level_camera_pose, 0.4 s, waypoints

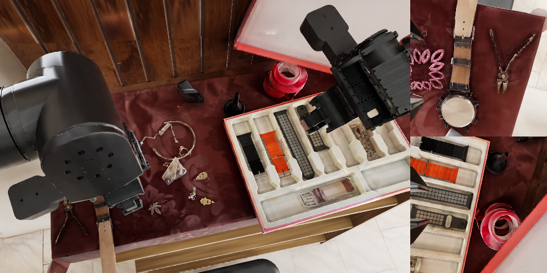R 195 541 288, -11 97 22, 88 0 47, 34. L -141 598 190, -6 99 16, -40 -17 90, 67. Camera 627, 0 90 43, 100 0 0
R549635322489597522588500547034 L465649298494599516460483590067

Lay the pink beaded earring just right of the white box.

L464652297493598516461483590065
